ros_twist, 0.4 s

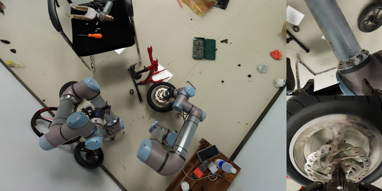R 378 -212 183, 9 52 -85, -94 33 10, 10. L 224 238 499, 73 26 -63, -11 95 28, 88. Camera 109 -94 1334, 21 6 -98, 8 -100 -4

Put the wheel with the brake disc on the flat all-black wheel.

right_twist: {linear: {x: -0.041, y: 0.037, z: 0.068}, angular: {x: 0.08, y: -0.14, z: 0.09}}
right_gripper: {position: 0.000}
left_twist: {linear: {x: -0.007, y: 0.002, z: 0.028}, angular: {x: 0.06, y: 0.03, z: -0.02}}
left_gripper: {position: 0.088}
